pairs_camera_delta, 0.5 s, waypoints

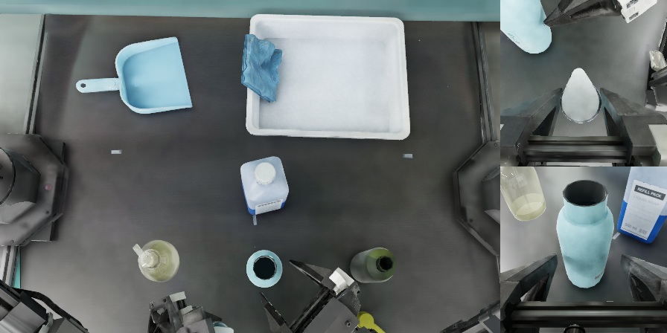R 48 181 699, -66 -50 57, 69 -70 18, 64. L -47 258 678, 62 3 79, 32 90 -28, 37. Camera 803, -1 -26 -97

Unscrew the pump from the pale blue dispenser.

R: position x=+10 y=+9 z=-11 rotation rx=+0.0 ry=+0.0 rz=-0.4 grip=+1 | L: position x=-6 y=+10 z=+50 rotation rx=+2.1 ry=-1.8 rz=+1.7 grip=-13
